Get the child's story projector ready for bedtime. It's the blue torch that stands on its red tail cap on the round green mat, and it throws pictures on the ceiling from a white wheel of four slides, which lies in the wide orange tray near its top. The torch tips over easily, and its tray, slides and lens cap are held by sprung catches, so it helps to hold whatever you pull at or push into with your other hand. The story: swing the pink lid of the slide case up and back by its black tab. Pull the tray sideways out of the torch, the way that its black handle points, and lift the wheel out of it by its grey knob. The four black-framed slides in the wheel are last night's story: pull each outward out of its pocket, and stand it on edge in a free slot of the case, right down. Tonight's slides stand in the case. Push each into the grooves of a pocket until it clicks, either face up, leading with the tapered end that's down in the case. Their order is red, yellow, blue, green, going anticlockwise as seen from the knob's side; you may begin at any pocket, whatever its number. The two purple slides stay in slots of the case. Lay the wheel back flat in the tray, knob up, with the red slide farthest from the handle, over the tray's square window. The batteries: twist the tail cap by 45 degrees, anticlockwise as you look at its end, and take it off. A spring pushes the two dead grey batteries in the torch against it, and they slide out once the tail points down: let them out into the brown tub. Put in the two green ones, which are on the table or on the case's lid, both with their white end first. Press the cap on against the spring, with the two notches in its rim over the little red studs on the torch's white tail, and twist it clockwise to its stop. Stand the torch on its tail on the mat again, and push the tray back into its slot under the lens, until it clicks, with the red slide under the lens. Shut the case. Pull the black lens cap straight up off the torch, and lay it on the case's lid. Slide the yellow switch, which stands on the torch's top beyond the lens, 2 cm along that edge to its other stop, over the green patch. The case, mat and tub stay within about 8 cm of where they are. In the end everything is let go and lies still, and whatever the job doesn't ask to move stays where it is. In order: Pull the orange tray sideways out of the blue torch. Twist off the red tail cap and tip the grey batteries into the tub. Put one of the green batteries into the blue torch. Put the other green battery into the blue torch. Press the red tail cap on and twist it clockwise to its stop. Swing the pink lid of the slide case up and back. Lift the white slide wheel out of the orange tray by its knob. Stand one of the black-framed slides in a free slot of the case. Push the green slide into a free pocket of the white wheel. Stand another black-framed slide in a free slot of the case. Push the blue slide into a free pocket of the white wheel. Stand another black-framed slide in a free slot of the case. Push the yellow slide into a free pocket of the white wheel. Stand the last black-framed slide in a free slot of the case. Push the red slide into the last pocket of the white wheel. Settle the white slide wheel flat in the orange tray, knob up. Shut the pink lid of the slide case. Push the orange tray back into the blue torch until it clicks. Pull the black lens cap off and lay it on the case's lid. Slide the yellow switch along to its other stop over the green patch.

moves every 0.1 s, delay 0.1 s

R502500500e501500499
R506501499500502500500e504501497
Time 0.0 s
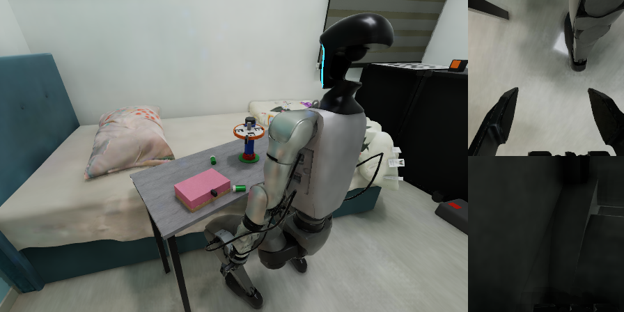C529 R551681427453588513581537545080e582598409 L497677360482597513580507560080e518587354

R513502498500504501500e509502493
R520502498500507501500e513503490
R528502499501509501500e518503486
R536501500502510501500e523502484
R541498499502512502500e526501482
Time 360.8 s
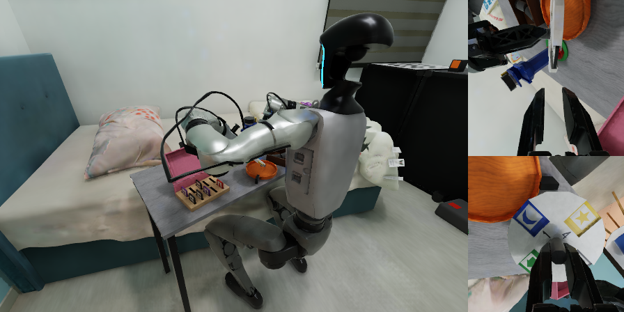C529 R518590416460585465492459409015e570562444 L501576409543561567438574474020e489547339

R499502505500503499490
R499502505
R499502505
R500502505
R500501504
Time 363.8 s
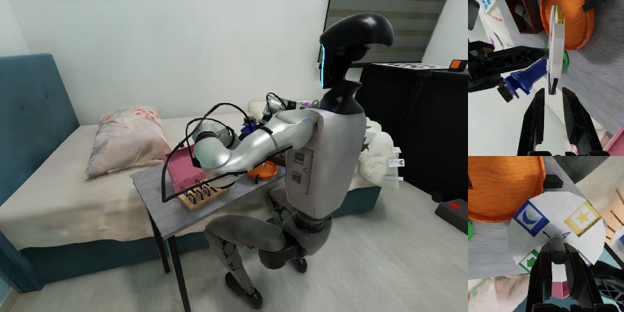C529 R517591417460585466489459409015e570562444 L507583411543559569439575474020e491554338

L503503503
L503504502
L503504502
L503503502
L503503502
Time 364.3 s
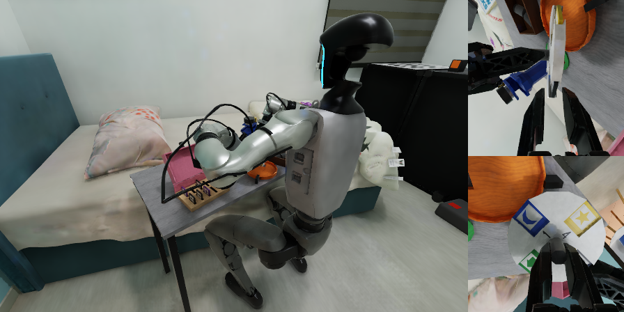C529 R518591417460585466489459409015e570562444 L507584412543559569439575474020e491555339

L503503502
L503502502
L502502501
L502501501
L502501501
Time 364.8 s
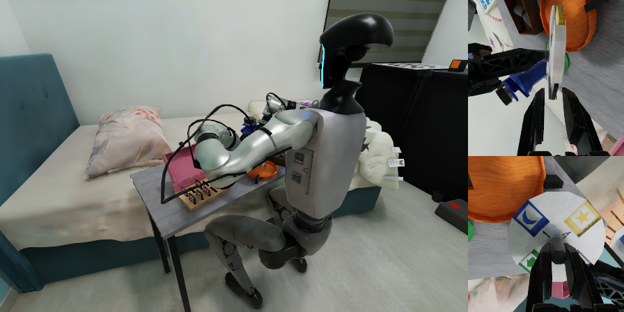C529 R518591417460585466489459409015e570562444 L507584412543559569439575474020e491556339

L502501501
L502501500
L502501500
hold
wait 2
L501501501
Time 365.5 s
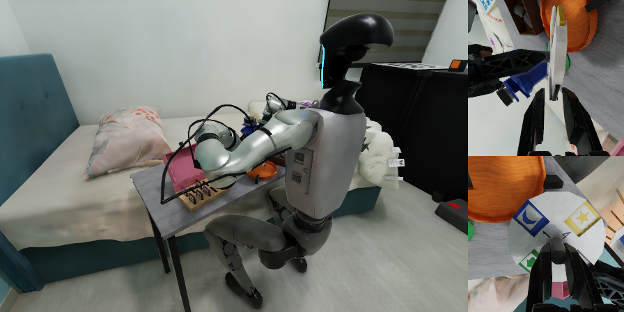C529 R518591417460585466489459409015e570562444 L508584412543559569439575474020e491556340

L500501502
L500502502
L499502503500501499500
L498502503
L499501503500502499500
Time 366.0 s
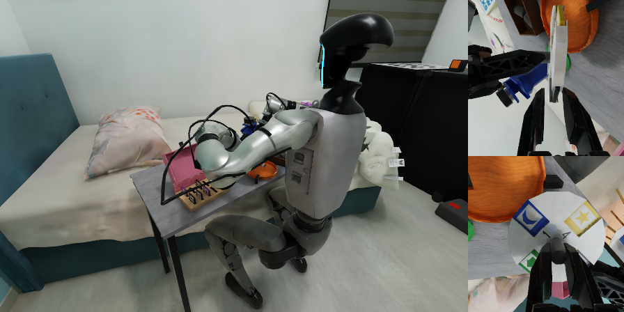C529 R518591417460585466489459409015e570562444 L508585413544558569439575475020e491557340

hold
hold
hold
hold
hold
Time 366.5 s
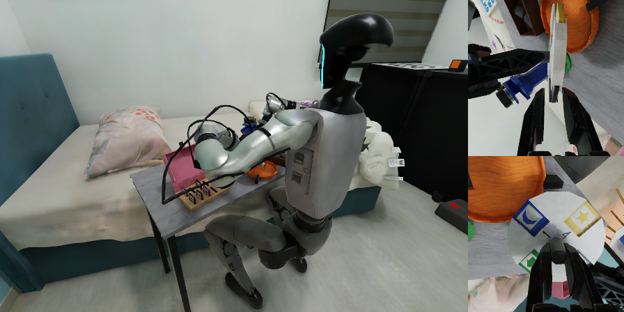C529 R518591417460585466489459409015e570562444 L508585414545558568439575476020e490557341

L500500500500500500480
L500500500500500500480
L499500500500500500493
L499501500500499501495
L499501500500499501495
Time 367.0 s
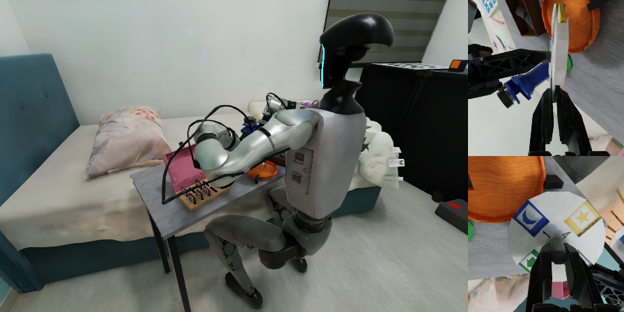C529 R518591417460585466489459409015e570562444 L508585414545558568439576476006e490557341

L499501500500499501495
hold
hold
hold
hold
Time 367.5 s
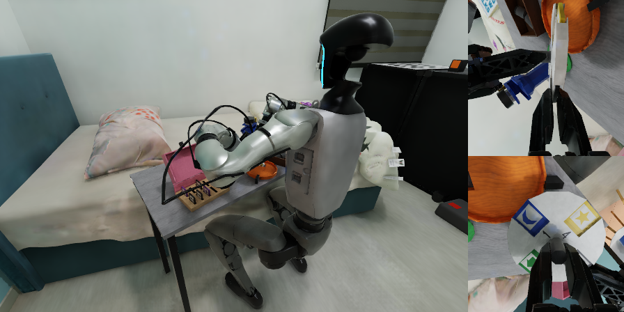C529 R518591417460585466489459409015e570562444 L508585414545558568439575476006e490557341

hold
L496498498
L494496497
L492494496
L492492495
R501501501 L495493497
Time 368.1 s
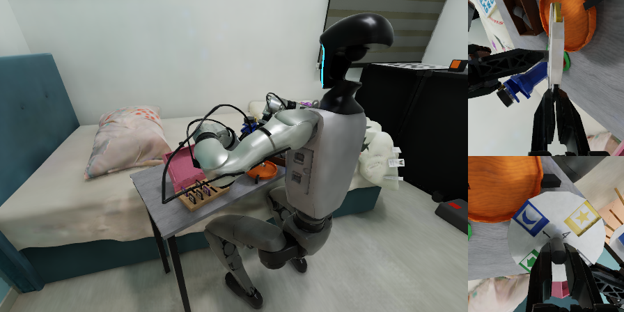C529 R517591417459585466489458410015e570562444 L506584413544559568438575476004e490556341

L498495498
L501498499
L501498499
L501498500
L501498500
hold
L501498500
L501498500
hold
